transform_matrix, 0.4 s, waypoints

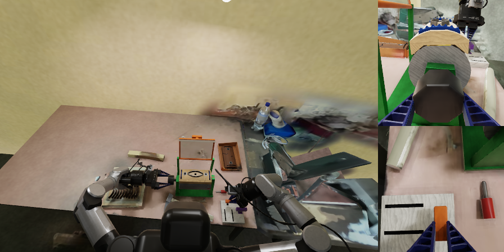R 302 -277 81, 1 50 -86, 100 -2 0, 15. L 405 73 106, 0 -100 0, -100 0 10, 54. Camera -91 -22 1077, 70 -1 -71, 2 -100 3
right matrix: 0.013 1.000 0.010 0.302 0.865 -0.016 0.502 -0.277 0.502 0.002 -0.865 0.081; gripper: 0.015
left matrix: 0.097 -0.995 -0.002 0.405 -0.001 0.002 -1.000 0.073 0.995 0.097 0.000 0.106; gripper: 0.054

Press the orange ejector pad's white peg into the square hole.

right matrix: -0.016 0.999 0.052 0.306 0.863 -0.013 0.505 -0.252 0.505 0.052 -0.861 0.125; gripper: 0.000
left matrix: -0.009 -1.000 -0.003 0.405 0.000 0.003 -1.000 0.073 1.000 -0.009 0.000 0.106; gripper: 0.030
